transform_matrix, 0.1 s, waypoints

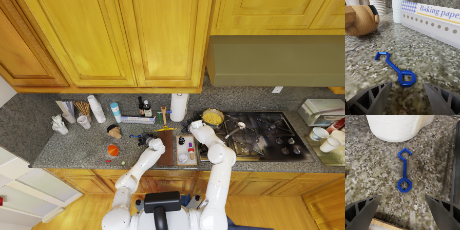R 697 -205 54, 57 13 -81, 22 -98 -1, 60. L 665 201 19, 67 54 -50, 63 -78 0, 43. Camera -87 -37 1111, 67 -4 -74, -6 -100 -1
right matrix: 0.791 0.219 0.571 0.697 0.172 -0.976 0.135 -0.205 0.587 -0.008 -0.810 0.054; gripper: 0.060
left matrix: 0.392 0.627 0.673 0.665 0.312 -0.779 0.544 0.201 0.865 -0.003 -0.501 0.019; gripper: 0.043

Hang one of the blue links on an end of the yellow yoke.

right matrix: 0.796 0.217 0.564 0.698 0.170 -0.976 0.136 -0.205 0.580 -0.012 -0.814 0.054
left matrix: 0.387 0.628 0.675 0.676 0.317 -0.779 0.541 0.212 0.866 0.005 -0.501 0.012
